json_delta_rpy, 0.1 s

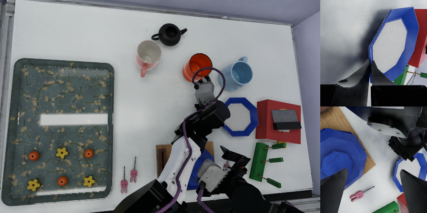R 230 -78 152, 60 30 -74, 77 -46 44, 81. L 372 -172 31, 42 -71 -56, 0 -62 78, 3. Camera 300 200 708, 15 -21 -97, -2 -98 21

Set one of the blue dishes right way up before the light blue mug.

{"left": {"grip": 0.00}}
